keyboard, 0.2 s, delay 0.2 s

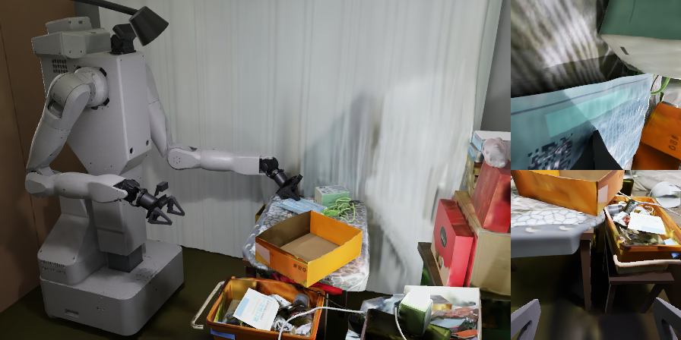R -294 767 1589, 86 36 -35, -37 -2 -93, 89. L 189 850 1945, 60 58 -56, 42 -81 -40, 0. Base. Camera 875, 0 34 94, 100 0 0

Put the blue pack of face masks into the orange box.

R> x1 L> a3 r7 w7 q3 l1
